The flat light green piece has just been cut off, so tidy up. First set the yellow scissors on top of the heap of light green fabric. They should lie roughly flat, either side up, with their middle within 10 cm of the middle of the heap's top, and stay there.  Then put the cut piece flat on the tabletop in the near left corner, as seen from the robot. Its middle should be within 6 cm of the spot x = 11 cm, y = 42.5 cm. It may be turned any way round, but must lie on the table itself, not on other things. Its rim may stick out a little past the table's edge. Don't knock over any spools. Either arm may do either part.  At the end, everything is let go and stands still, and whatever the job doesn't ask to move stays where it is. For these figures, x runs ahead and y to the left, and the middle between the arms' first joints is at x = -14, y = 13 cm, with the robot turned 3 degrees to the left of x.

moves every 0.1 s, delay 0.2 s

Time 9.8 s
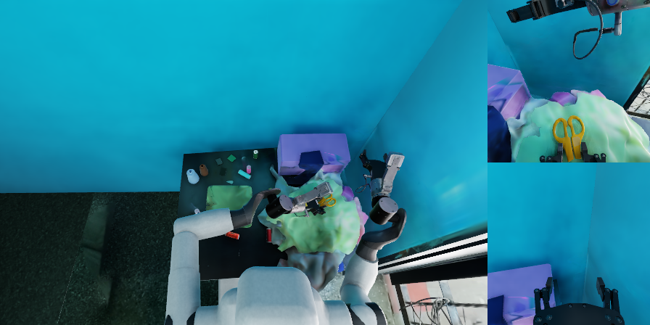C564 R621730370521526594598500478071e592764249 L575766331576560525531501405030e449725293

L500500500500500500514
L500498500500500500511
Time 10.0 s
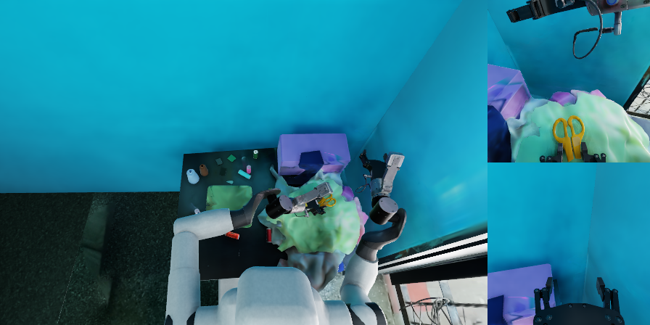C564 R621730370521526594598500478071e592764249 L575766331576560525531501405031e449725293

L499497501
L497489500
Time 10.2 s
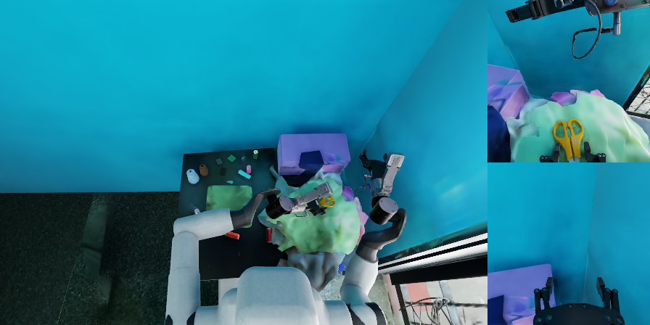C564 R621730370521526594598500478071e592764249 L575766330576560525531501405041e449725293

L495480500
L485473499
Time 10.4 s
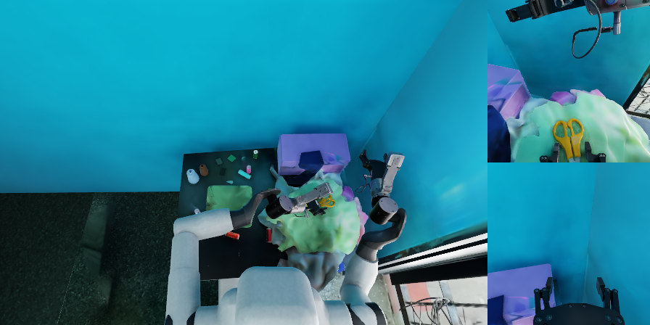C564 R621730370521526594598500478071e592764249 L575766330576560525531500405043e448725293

L475472497
L468484496499503508500
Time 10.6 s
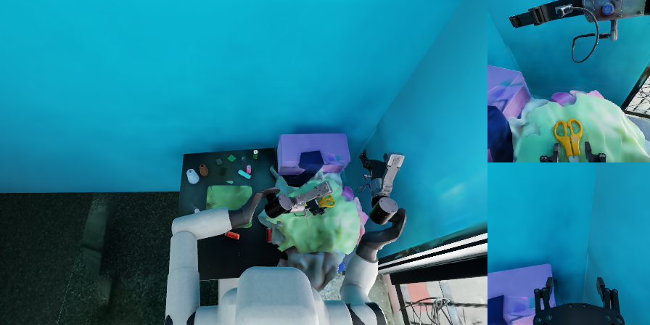C564 R621730370521526594598500478071e592764249 L573762330576561524531500405043e446724293

L466495495498506516500
L459499495499506517500
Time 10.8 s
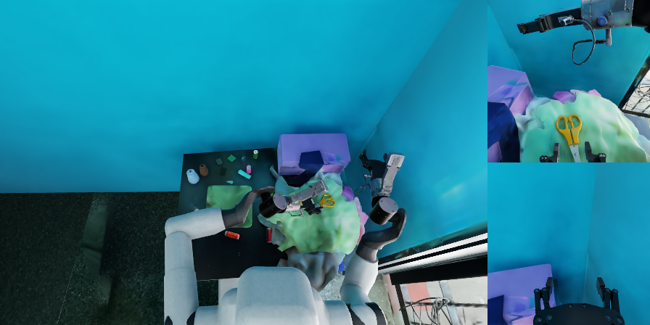C564 R621730370521526594598500478071e592764249 L567758328574563523530500405043e442721293

L451504493499506517500
L447507492499506518500e478454500
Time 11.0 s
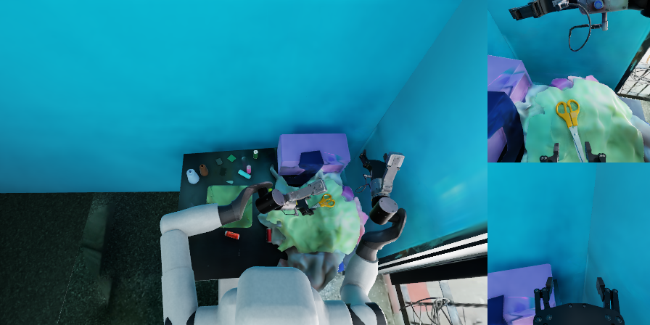C564 R621730370521526594598500478071e592764249 L559758327567572518525501403043e439716294

L447506493499506518500e482447499
L445506495499506519500
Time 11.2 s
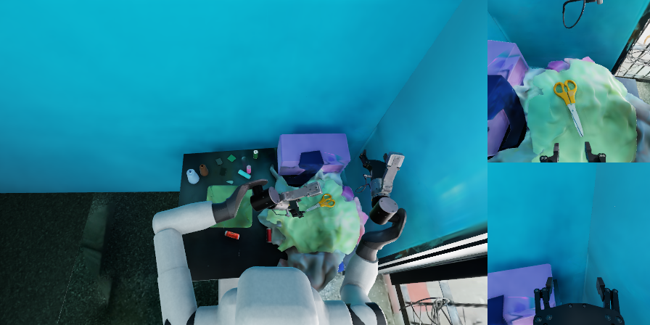C564 R621730370521526594598500478071e592764249 L549760324558580514520502402043e435709294

L445507495499506519500
L447507494499506518500
